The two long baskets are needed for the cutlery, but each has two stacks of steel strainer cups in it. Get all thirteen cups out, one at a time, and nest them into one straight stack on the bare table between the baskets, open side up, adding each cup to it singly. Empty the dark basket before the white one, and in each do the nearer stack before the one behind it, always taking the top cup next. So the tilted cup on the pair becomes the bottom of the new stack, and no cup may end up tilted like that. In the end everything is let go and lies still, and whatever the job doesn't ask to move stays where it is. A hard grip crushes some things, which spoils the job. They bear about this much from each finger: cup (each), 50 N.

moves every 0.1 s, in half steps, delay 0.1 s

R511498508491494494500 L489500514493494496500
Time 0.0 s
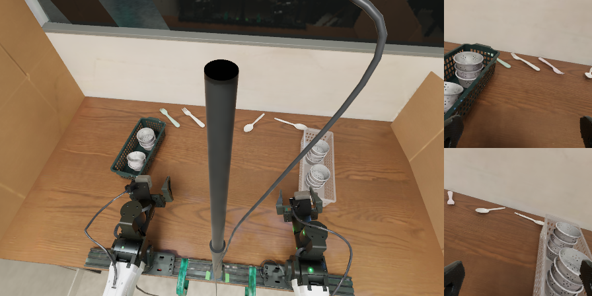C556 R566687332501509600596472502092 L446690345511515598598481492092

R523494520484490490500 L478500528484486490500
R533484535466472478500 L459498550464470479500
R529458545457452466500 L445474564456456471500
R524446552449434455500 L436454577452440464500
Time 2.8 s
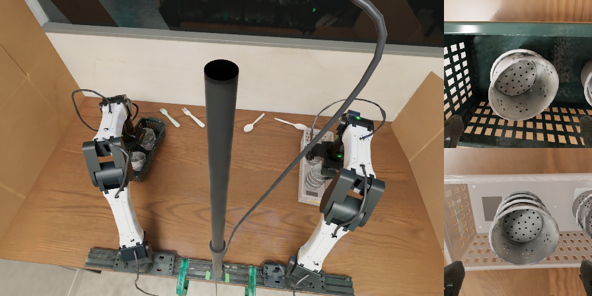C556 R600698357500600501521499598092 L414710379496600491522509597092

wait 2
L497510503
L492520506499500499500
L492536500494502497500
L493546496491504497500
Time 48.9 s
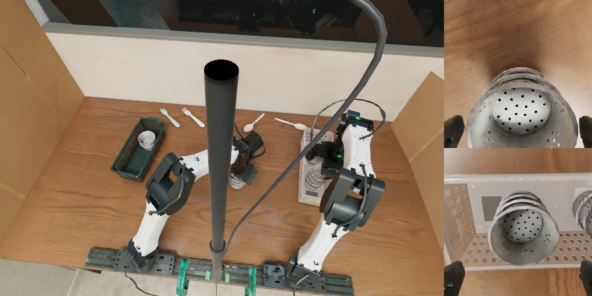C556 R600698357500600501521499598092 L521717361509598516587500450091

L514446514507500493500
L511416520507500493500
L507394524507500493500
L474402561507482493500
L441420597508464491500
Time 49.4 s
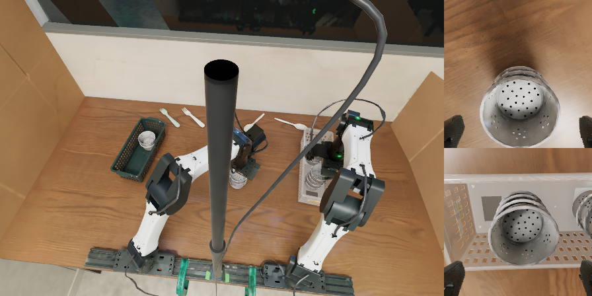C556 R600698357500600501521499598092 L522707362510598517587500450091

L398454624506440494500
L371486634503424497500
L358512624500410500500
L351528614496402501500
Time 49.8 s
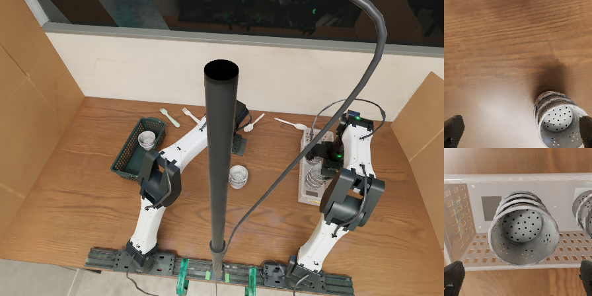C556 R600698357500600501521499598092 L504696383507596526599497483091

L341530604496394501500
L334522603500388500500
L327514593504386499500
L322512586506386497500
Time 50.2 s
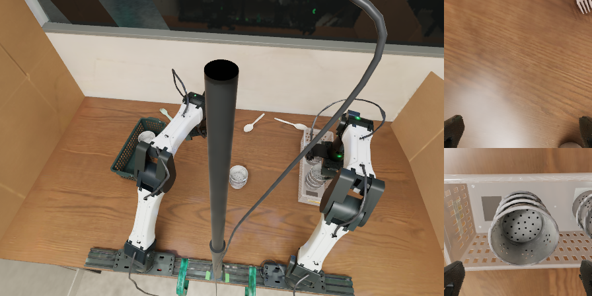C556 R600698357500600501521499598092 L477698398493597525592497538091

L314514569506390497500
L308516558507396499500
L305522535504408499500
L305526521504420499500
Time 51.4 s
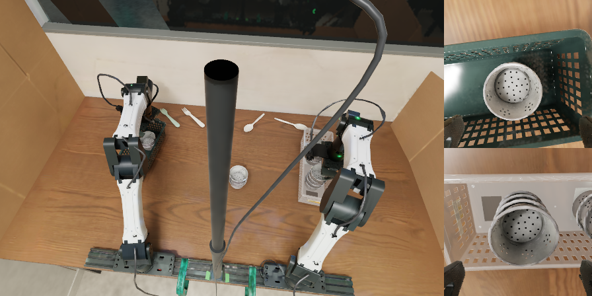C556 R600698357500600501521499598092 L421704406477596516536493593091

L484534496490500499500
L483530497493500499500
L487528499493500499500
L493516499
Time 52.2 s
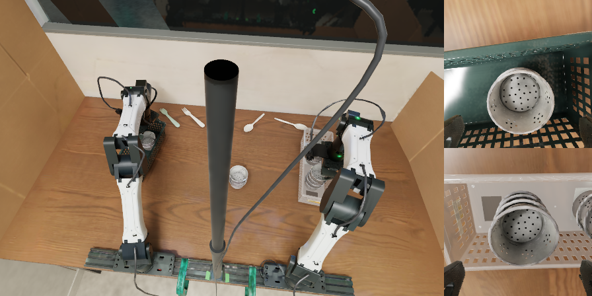C556 R600698357500600501521499598092 L419708406477597512537497593091

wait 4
L500506500
L500516500
L500536500494500500500
L500552494490500499500
L501560496489500497500
L500566494489500497500
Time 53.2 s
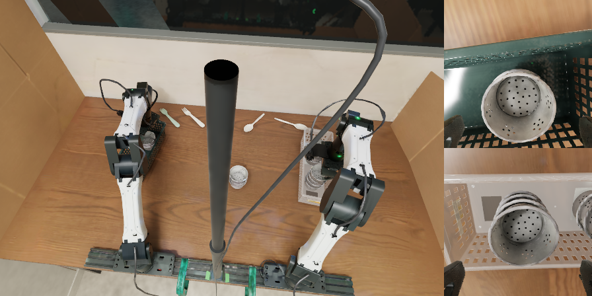C556 R600698357500600501521499598092 L419713407478597510537498593091

L500556494490500499500
L499544493494500500500
L499526493
L499516490
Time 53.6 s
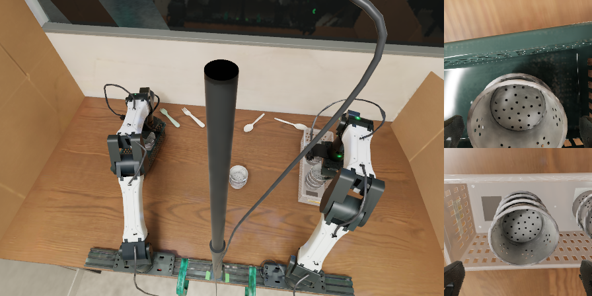C556 R600698357500600501521499598092 L419721406478597508537501593091

L499506493497500500495
L499502496497500500495
L499500496499500501492
L499500499500500500492
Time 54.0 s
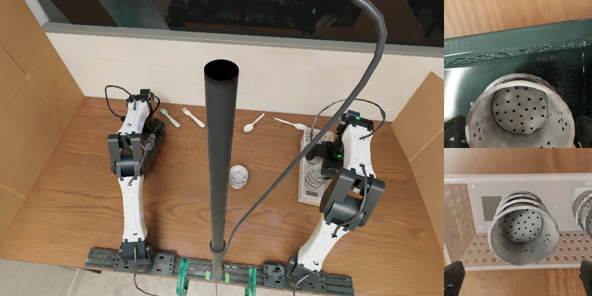C556 R600698357500600501521499598092 L419721406478597507537501593085

L499500496499500501492
L499500496499500501492
L499502496499500501492
L499502496499500501492
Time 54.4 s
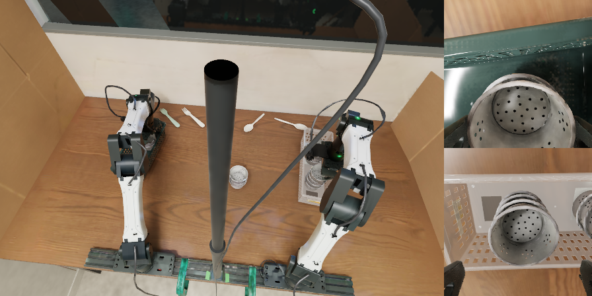C556 R600698357500600501521499598092 L419721406478597507537501593074

L499502496499500501492
L499502496499500501495
L499500496499500501495
L499500496499500501506
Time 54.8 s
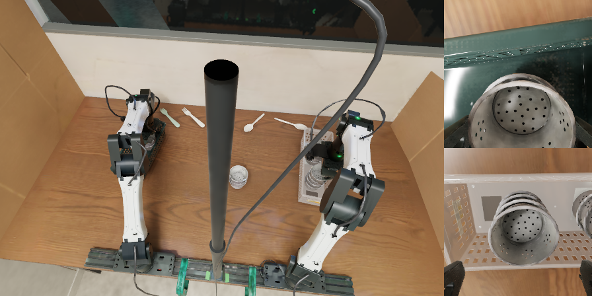C556 R600698357500600501521499598092 L419721406478597507537501593074

L499480504501500501500
L497460511504500501500
L496424516511500503500
L496396524520500503500
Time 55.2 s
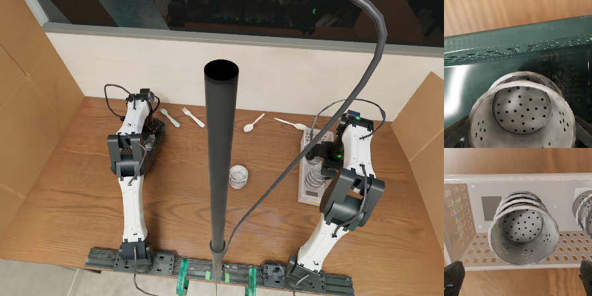C556 R600698357500600501521499598092 L419717406478597507537502593074

L530380518520516503500
L565364516523532503500
L615380506517554503500
L667394499513572501500
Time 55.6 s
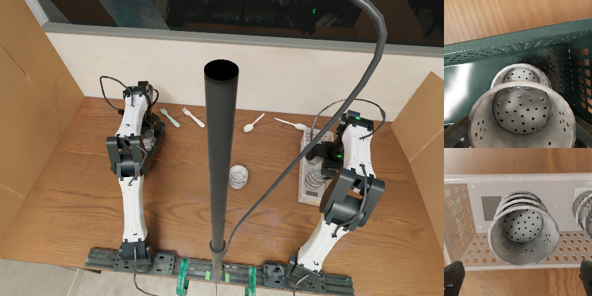C556 R600698357500600501521499598092 L424707406478597510546501589074

L692422482507586499500
L693454463500594500500
L682470449500600497500
L676470446506604494500
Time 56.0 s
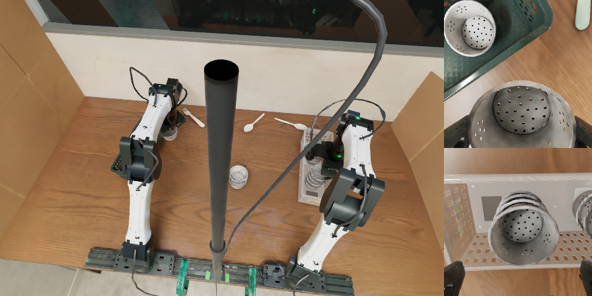C556 R600698357500600501521499598092 L451702402483597516578503563074

L672462434510608493500
L669456428511610491500
L665454418511608491500
L661458414510604490500
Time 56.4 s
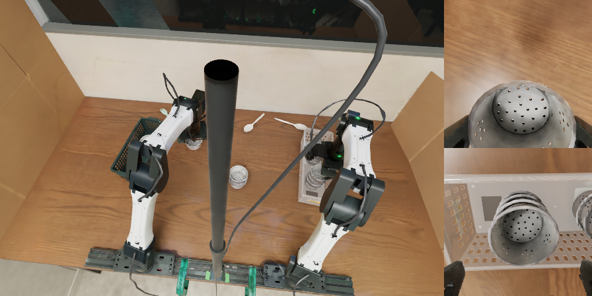C556 R600698357500600501521499598092 L480703390496597522600502507074

L656460407508594491500
L653460404510588490500
L648460404508568489500
L639462404508552489500
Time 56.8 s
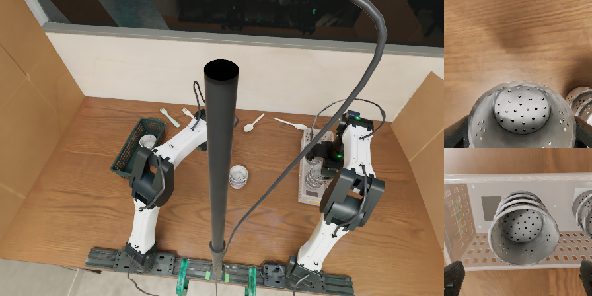C556 R600698357500600501521499598092 L504702375507597521592502462074

L611480421508530489500
L587496434506514489500
L556500457504504490500
L542496471504498490500
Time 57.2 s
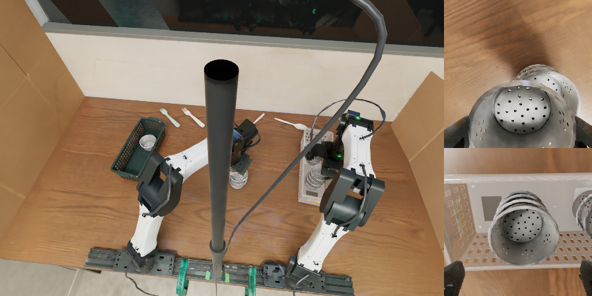C556 R600698357500600501521499598092 L518706363510597520586501449074

L531486486506496489500
L524478493506498489500
L518476493504498490500
L518476493504500493500
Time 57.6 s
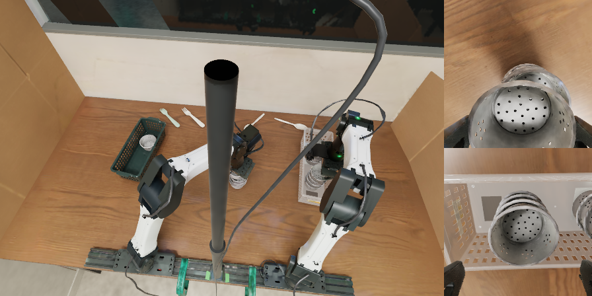C556 R600698357500600501521499598092 L519707362511597521586501450074

L518476493504500493500
L518476493504500493500
L517478494504500493500
L513478498504500493500
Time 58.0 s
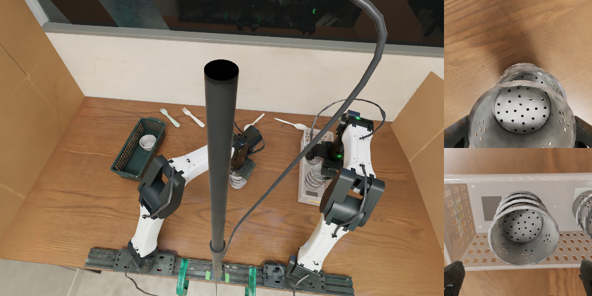C556 R600698357500600501521499598092 L520707361512597521586500450074

L509480503503500494500
L506486503
L506492503
L506492503
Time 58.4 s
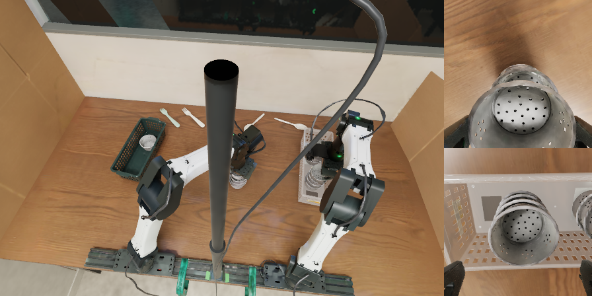C556 R600698357500600501521499598092 L521705361513597522587500450074

L506492503
L504492504
L501496501
hold
hold
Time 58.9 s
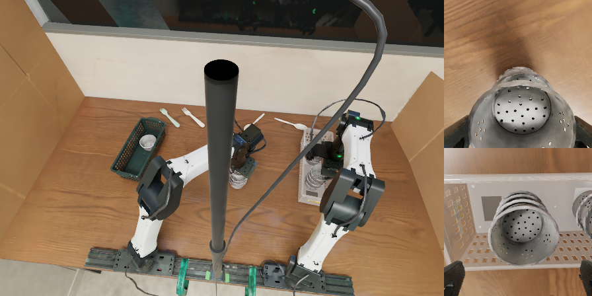C556 R600698357500600501521499598092 L522704361514596523586499450074

hold
L499506499
L500512497496500501500
L500516497
L500522497494500503500
L500528497493500504500
L499530499494500506500
L499536499493500507500
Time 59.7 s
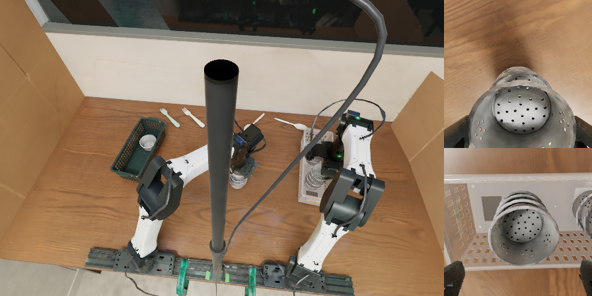C556 R600698357500600501521499598092 L522704361515596523586499450074

L497542497492500509500
L497544497492500509500
L497552497490498510500
L496554496490498510500
L496554496490500510500
L496554496490500510500
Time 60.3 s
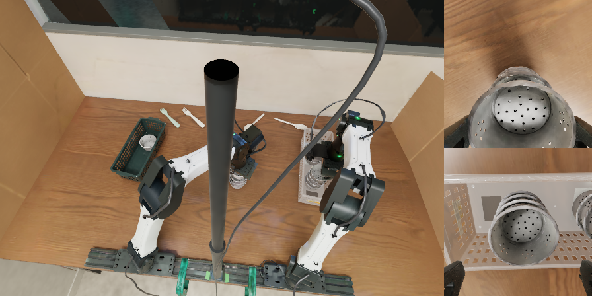C556 R600698357500600501521499598092 L522706361514597521587499450074

L494556494489500511500
L494558494489500511500
L494556494489500511500
L494554494490500510500
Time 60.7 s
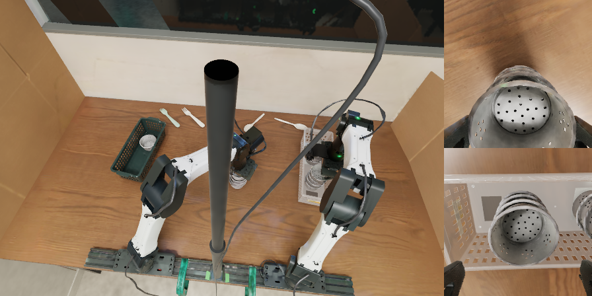C556 R600698357500600501521499598092 L522709361512597520587500450074

L494554494490500510500
L494554494490500510500
L493558493489500511500
L493558493489500511500
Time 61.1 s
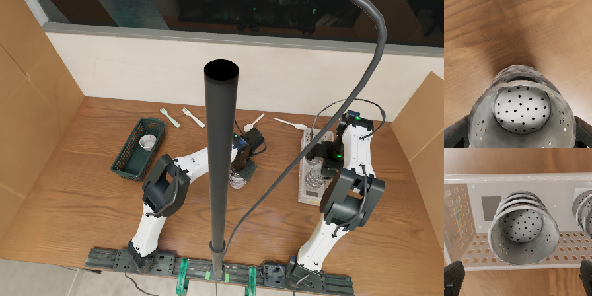C556 R600698357500600501521499598092 L521711361511598519587500450074

L493562493489500511500
L491568492487500513500
L500500500500500500500
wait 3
L500502500500500500518
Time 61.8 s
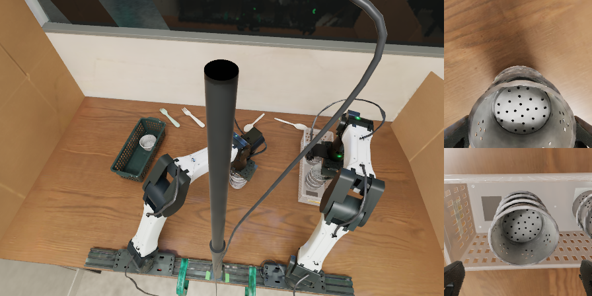C556 R600698357500600501521499598092 L522711361511598519587500450074

L500504500500500500518
L500504500499500501511
hold
L506476506503500497500
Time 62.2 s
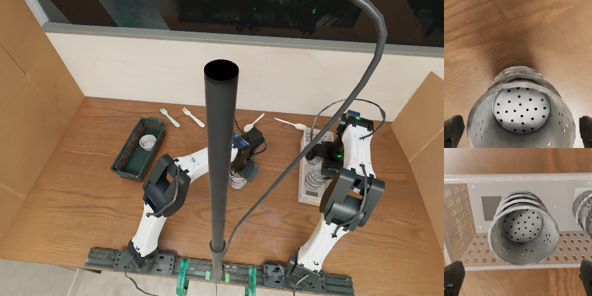C556 R600698357500600501521499598092 L522710361511598519587500450091

L511452511506500494500
L506426517506500494500
L497414517
L457438550503482497500
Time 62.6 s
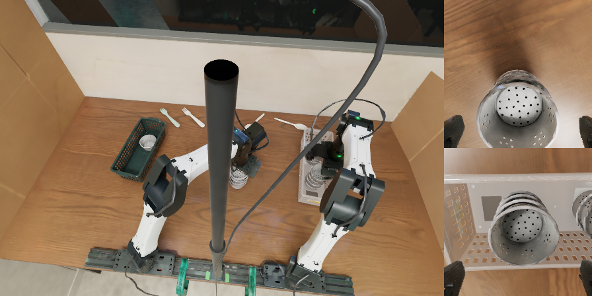C556 R600698357500600501521499598092 L523700363513597521587499450091

L421466583501466496500
L376498611499440499500
L359510620499422499500
L354520611496408499500
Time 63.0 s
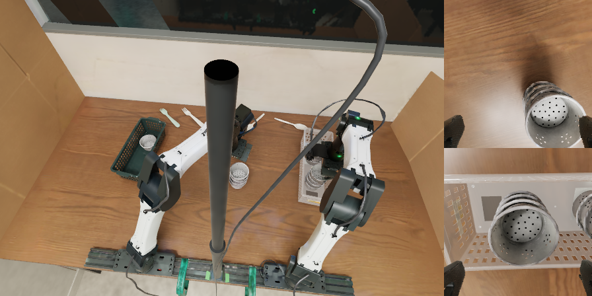C556 R600698357500600501521499598092 L508695377511596525596496472091

L349530604494400500500
L338542599494390500500
L330548593494384503500
L321542582496382501500
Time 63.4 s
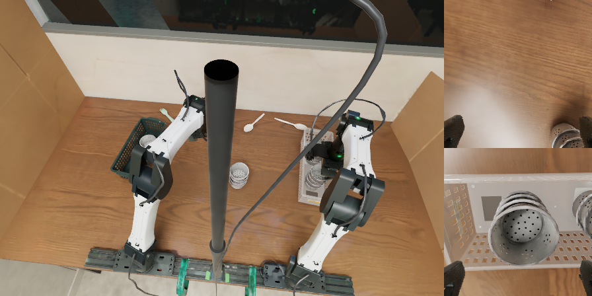C556 R600698357500600501521499598092 L483695393501596528597492525091

L318536579497382500500
L311534566497388500500
L308534558499392499500
L305540541497406500500
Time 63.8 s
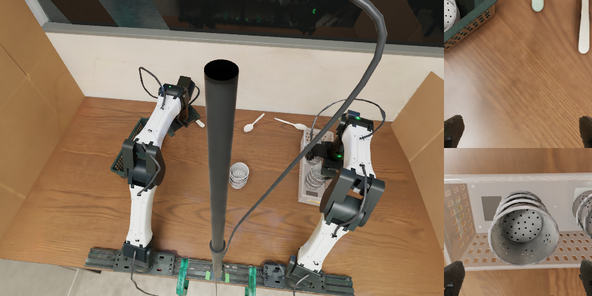C556 R600698357500600501521499598092 L454695404488596524567489574091

L305542530496416501500
L332558514492442503500
L359574504490464504500
L405578494486484503500
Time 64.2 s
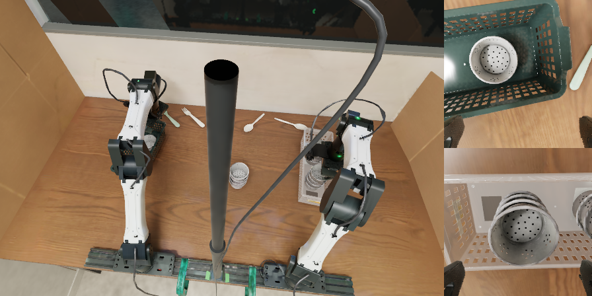C556 R600698357500600501521499598092 L426698408482596521536487593091

L436582488483494503500
L465570488483500503500
L479560487483502503500
L483552489486500503500
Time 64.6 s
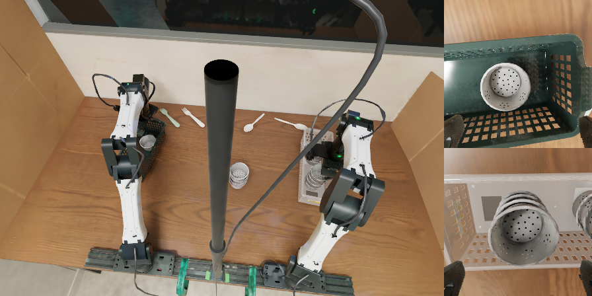C556 R600698357500600501521499598092 L421701408481596519533488594091

L484550490486500503500
L484552490486500503500
L483550492486500503500
L484544490487500502500
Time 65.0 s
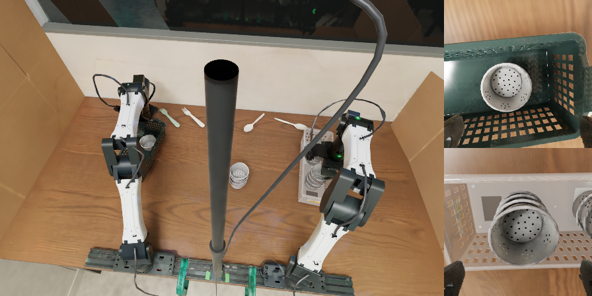C556 R600698357500600501521499598092 L420704407481597517534490594091

L484530493492498503500
L490510496
L494498500
L499498501
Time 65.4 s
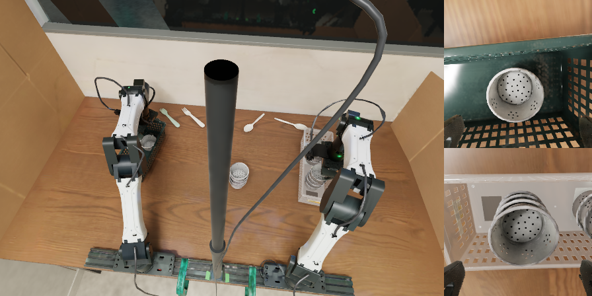C556 R600698357500600501521499598092 L418708406480597513533495594091

hold
hold
hold
L501508501
L500518500499500499500
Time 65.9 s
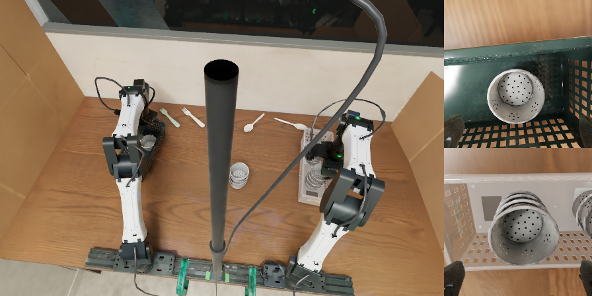C556 R600698357500600501521499598092 L418708406480597513533495594091

L500538497494500497500
L501554493490500496500
L500568492487500493500
L500572492486500492500
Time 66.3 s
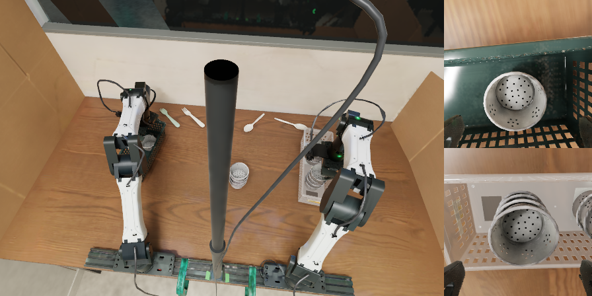C556 R600698357500600501521499598092 L418715406480597509533498594091

L501568493487500490500
L504562496490502490500
L507546499494502492500
L508534497499502493500
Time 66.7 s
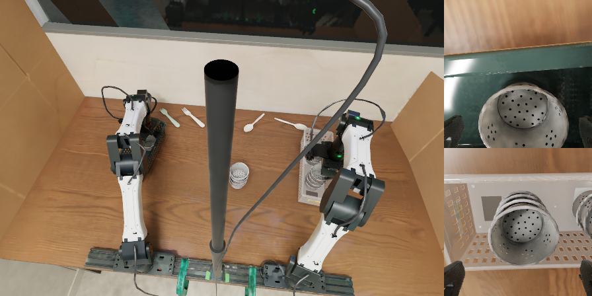C556 R600698357500600501521499598092 L417725405482598503533503594091

L508520497500500494500
L508510494499500493500
L507500499500500494495
L508498500500500494495
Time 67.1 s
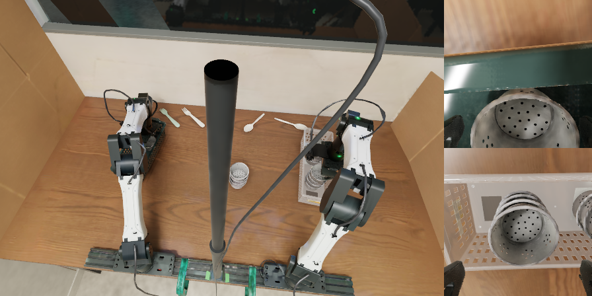C556 R600698357500600501521499598092 L417727405482598503533503594090

L507498499500500494492
L507498501501500496492
L507498501501500496492
L504498499500500497492
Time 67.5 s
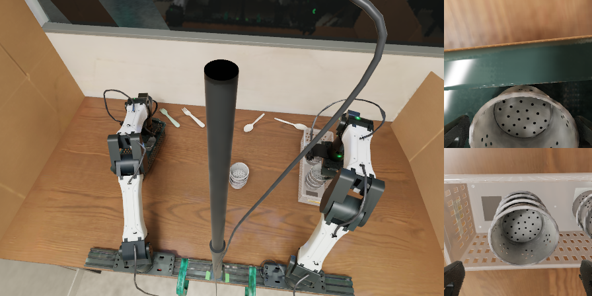C556 R600698357500600501521499598092 L418728405483599503533503594079

L503498500500500497492
L500498500501500499492
L501498501501500499492
L501498499500500500495
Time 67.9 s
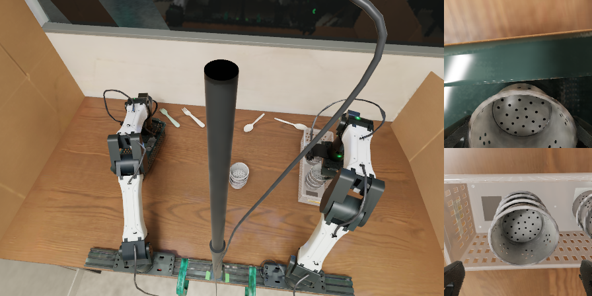C556 R600698357500600501521499598092 L418728405484599503533502594074

L499474507507500501495
L496450516514500503506
L497412514517500503500
L499374516523500503500
